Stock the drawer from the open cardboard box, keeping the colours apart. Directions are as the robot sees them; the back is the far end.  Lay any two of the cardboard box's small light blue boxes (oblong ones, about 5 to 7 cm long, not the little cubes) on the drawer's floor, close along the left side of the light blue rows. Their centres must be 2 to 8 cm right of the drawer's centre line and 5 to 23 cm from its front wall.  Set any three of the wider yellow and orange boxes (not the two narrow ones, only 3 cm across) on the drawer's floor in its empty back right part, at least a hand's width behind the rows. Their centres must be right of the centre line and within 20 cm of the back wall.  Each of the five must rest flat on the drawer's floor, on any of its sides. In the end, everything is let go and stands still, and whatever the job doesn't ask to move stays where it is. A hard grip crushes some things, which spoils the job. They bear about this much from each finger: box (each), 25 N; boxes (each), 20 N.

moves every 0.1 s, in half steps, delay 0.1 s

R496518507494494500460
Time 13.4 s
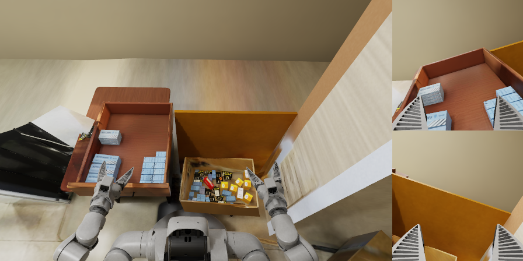C555 R581724360501535594595469511119e609745235 L413728359501537593596526489119e395734216

R492534515490490501460
R488550522485484500466e514494519
R485560527482482501491e514492519
R476586532477476501500
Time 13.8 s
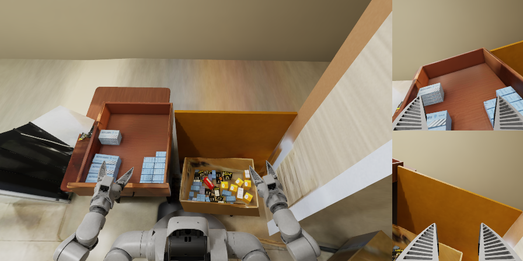C555 R579734365491544589593472523065e611746240 L413728359501537593596526489119e395734216

R474602537477470499500
R471608536480466498500e489520505
R469614536482464497500e492484461
R461642531482460495500e498464452
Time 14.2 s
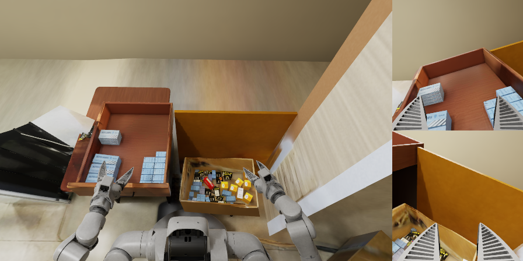C555 R574754373475556579586475545065e612748245 L413728359501537593596526489119e395734216

R461652524482458495500
R466642519484460496500
R473632521488462495500
R473630521491462492500
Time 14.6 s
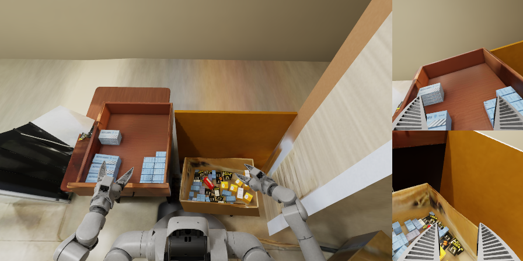C555 R567784378456565563569479570065e614742244 L413728359501537593596526489119e395734216

R473628523493462492500
R475626522493460492500
R478622525495460491500
R481618529499460490500
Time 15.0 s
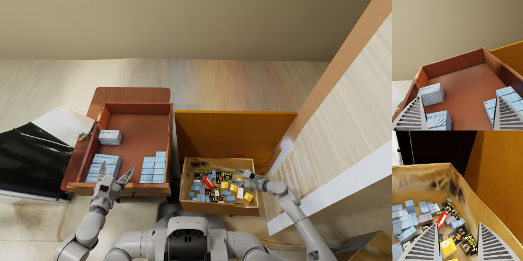C555 R561813380444570544546482587065e619739258 L413728359501537593596526489119e395734216

R483614532501460489500
R487596539501464489500
R491590555505462488500e454624591
R489588560505462488500e434648587
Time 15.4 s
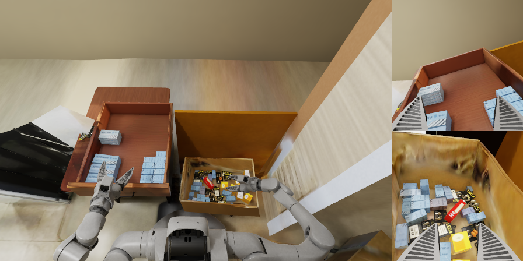C555 R561835379441575530527484595065e619742275 L413728359501537593596526489119e395734216

R466584560504462493500e423642596
R453560560505468496500e428606593
R461530558506478498500e445564575
R481504535504490501500
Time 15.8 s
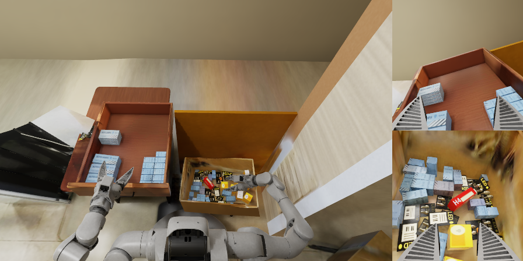C555 R556851384440578518507483598065e611759286 L413728359501537593596526489119e395734216

R493494517
R499498504
hold
hold
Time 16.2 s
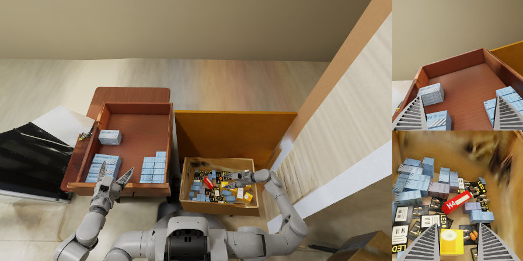C555 R556850387440578518507482598065e608761290 L413728359501537593596526489119e395734216

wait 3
R499510498
R499518496501498498500
R497524497
R496528501502498499500
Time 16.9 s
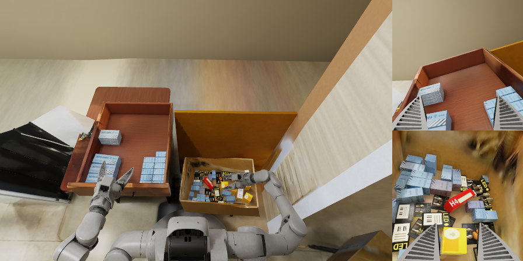C555 R555853385440578517505482598065e607762290 L413728359501537593596526489119e395734216

R493530504
R490526509
R490522509
R490518507
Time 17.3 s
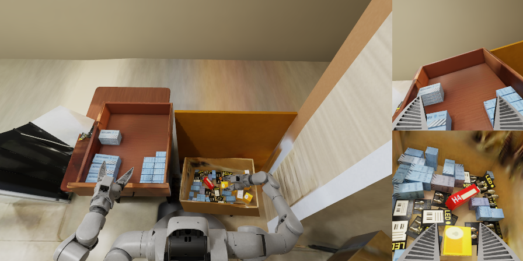C555 R554859385440579517504482598065e604765291 L413728359501537593596526489119e395734216

R492516507
R493516506
R494514508
R494510508
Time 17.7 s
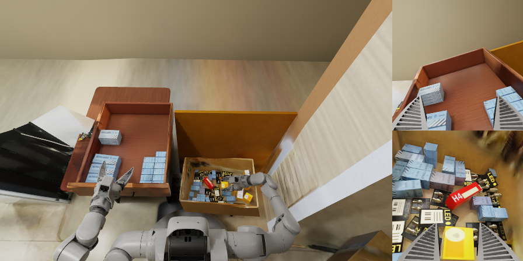C555 R553863386440579517504482598065e602767292 L413728359501537593596526489119e395734216

R495506506
R497506505
R499504504500500500495
R499500504501500502495
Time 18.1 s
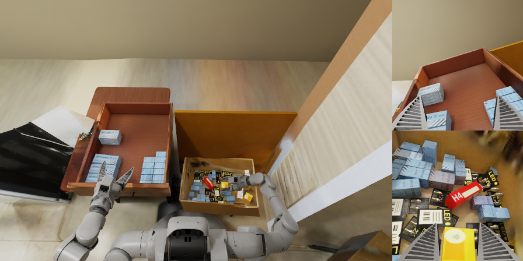C555 R552864386440578517504482598063e601768293 L413728359501537593596526489119e395734216

R499498502501500502495
R500498500500500500495
R498498501500500500495
R500500500500502500495
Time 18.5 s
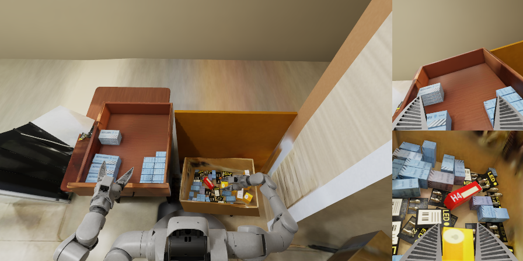C555 R552864386440578517503482598055e601768293 L413728359501537593596526489119e395734216

hold
R501500502
hold
hold
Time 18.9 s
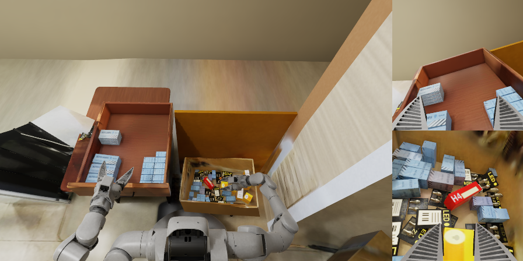C555 R552864386440578517504482598052e601768293 L413728359501537593596526489119e395734216

R501500502500500500495
R500500500500500500495
R500500500500500500495
R500500500500500500508
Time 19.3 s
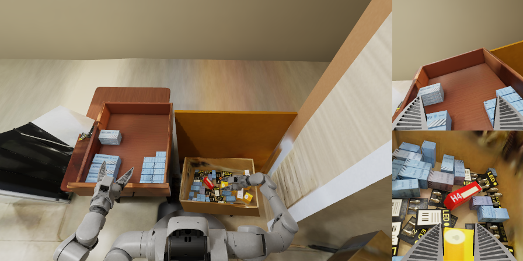C555 R552864386440578517504482598051e601768293 L413728359501537593596526489119e395734216

hold
hold
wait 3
R502490499
R502480499
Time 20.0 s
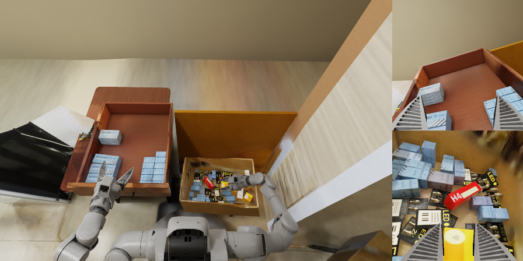C555 R552864386440578517504482598051e601767293 L413728359501537593596526489119e395734216

R499470498
R501464496
R499452496
R497444497
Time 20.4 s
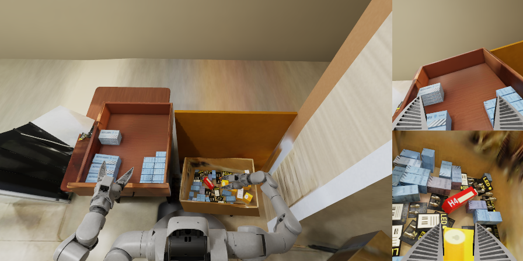C555 R552856387440578518505481598051e605764292 L413728359501537593596526489119e395734216

R489426503498498501500
R480410510496498501500
R464392526495500504500
R453378539495502506500
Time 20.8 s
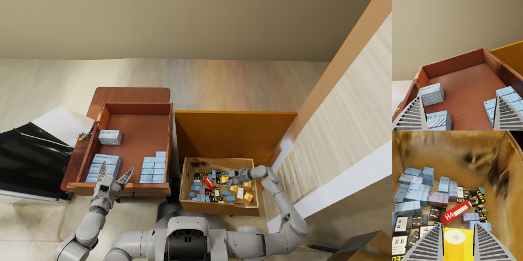C555 R548839389439578515505484599051e609759293 L413728359501537593596526489119e395734216

R444374550498502507500e509470550
R439376554500502506500e503470558
R438376556499504504500
R431378556500504506500
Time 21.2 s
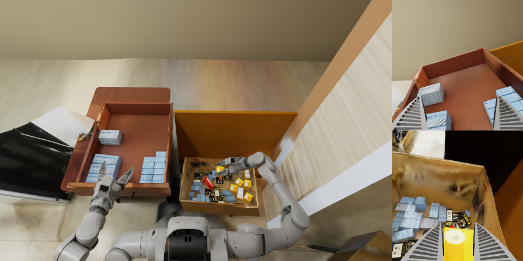C555 R537815399436576515508487599051e609754303 L413728359501537593596526489119e395734216

R424380554500504506500
R422378553500504506500e479466577
R420378553500504506500e479458582
R427372564504506505500
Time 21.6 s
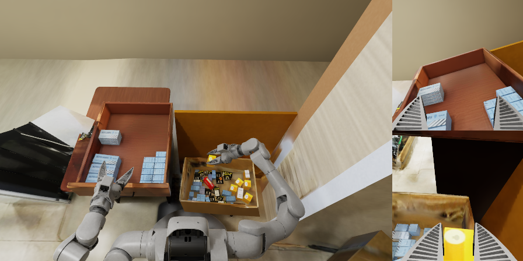C555 R523797407434574515512490599051e605751315 L413728359501537593596526489119e395734216

R422372559504508505500
R418378552502506506500
R417380550503506503500e456438582
R418380552503508503500e455426578
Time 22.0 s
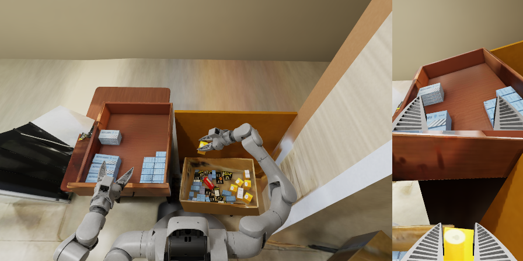C555 R508774418433571519518490598051e596743331 L413728359501537593596526489119e395734216

R419372558505510503500
R416378555505510503500
R407386551505510503500
R405392552504510501500
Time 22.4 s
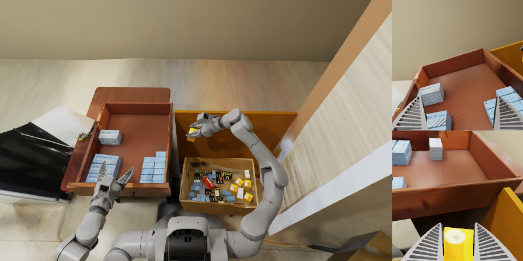C555 R492752428433570525525490596051e584730346 L413728359501537593596526489119e395734216

R396402550504512501500e409416551
R390406552505512503500e401418540
R381424550505514503500
R370446547507516502500
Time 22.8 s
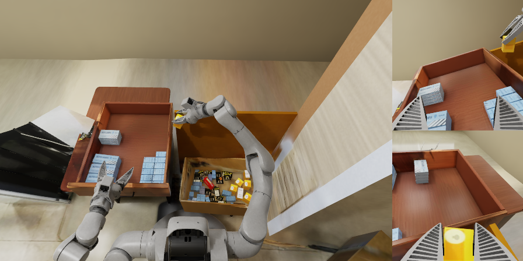C555 R470733441435568534537488592051e561716355 L413728359501537593596526489119e395734216

R364476547506516500500
R364498547504518501500
R384542545504520499500
R402578542503522497500
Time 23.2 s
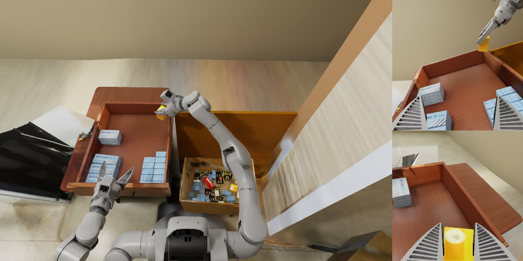C555 R446734453442567547550484585051e536711354 L413728359501537593596526489119e395734216

R437604534501518496500
R461612522500514494500e453530477
R484596517501510496500e479530487
R493576511499506498500
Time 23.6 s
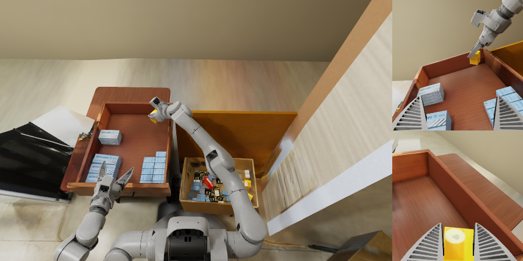C555 R438754459450568554559482578051e523716349 L413728359501537593596526489119e395734216

R495562506
R497550503
R499538502
R499530502
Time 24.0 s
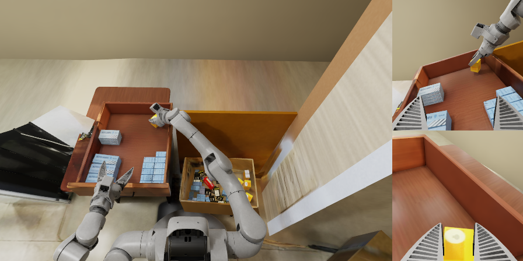C555 R438764459451569553560483578051e522720348 L413728359501537593596526489119e395734216

R499522504
R501516504
R501508504e512502505
R501502504e510498505
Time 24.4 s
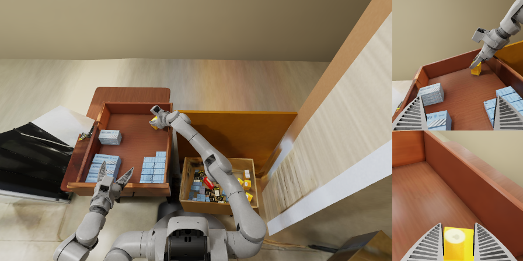C555 R437769459451569553560483578051e522723348 L413728359501537593596526489119e395734216

R502492506
R499494504
R499494502
R499494502
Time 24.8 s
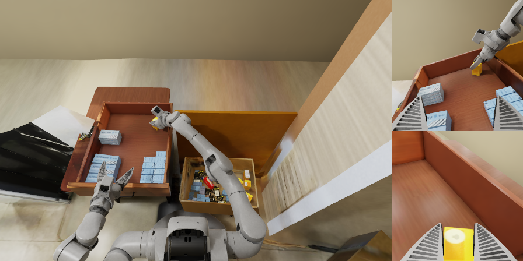C555 R438769459451569553560483578051e523723348 L413728359501537593596526489119e395734216

R499494502
hold
hold
hold
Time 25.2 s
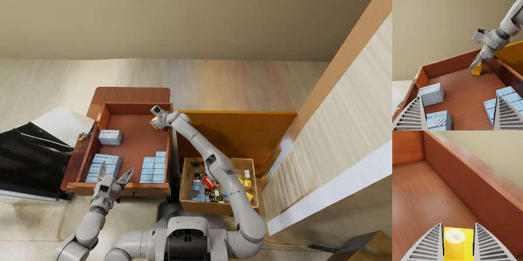C555 R438768460451569554560482578051e523723348 L413728359501537593596526489119e395734216

hold
R500500500500500500514
R500500500500500500513
R499500498500500500507
hold
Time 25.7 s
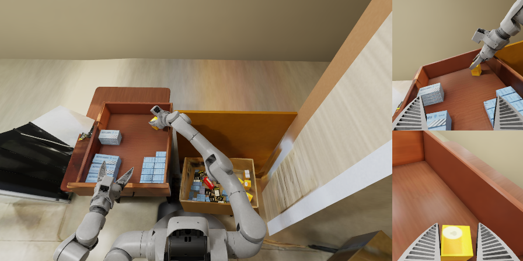C555 R438768460451569554560482578063e523723348 L413728359501537593596526489119e395734216

hold
hold
hold
hold
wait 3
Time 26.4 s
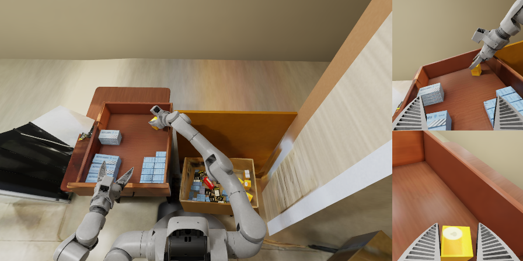C555 R438768460451569554560482578063e524723348 L413728359501537593596526489119e395734216

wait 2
R501488498
R503474495
R506456492
R510444493
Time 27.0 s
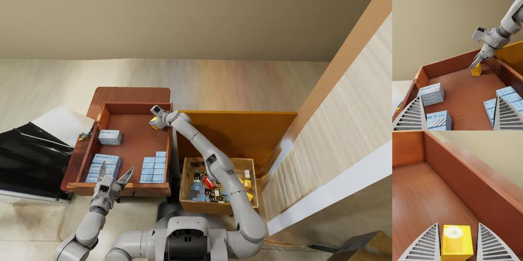C555 R438765458451569553560482578063e525722349 L413728359501537593596526489119e395734216

R521430487
R532420482498502501500
R565416474494506502500
R590416467492508502500e585456531
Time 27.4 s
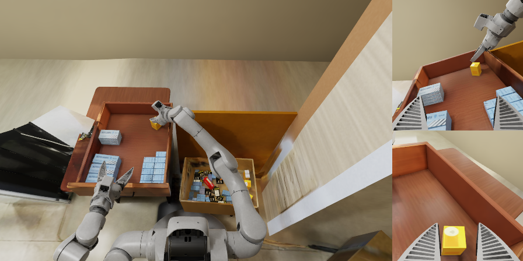C555 R443752455451570553561484578063e529718351 L413728359501537593596526489119e395734216

R616442463488512502500e626446535
R648450464487520500500e649440528
R675472456485526498500e662458516
R692496444482532497500e666484504
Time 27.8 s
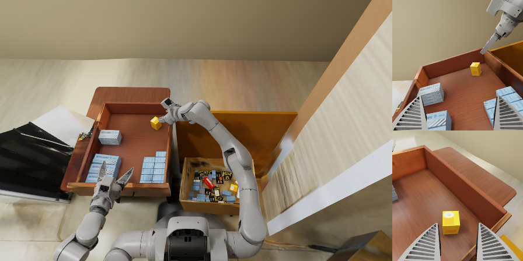C555 R457744447452572550565491575063e545713356 L413728359501537593596526489119e395734216

R697534434482536495500e666516490
R697566426481540493500e672534475
R690600422481542491500e669546459
R683626420480544489500e674530446
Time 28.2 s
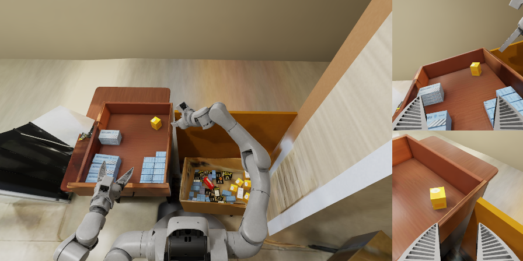C555 R483750437462577551578496563063e570714353 L413728359501537593596526489119e395734216

R662632426483544491500e658504436
R623598452490536495500
R593576462494530495500
R587586455494530495500e572464449
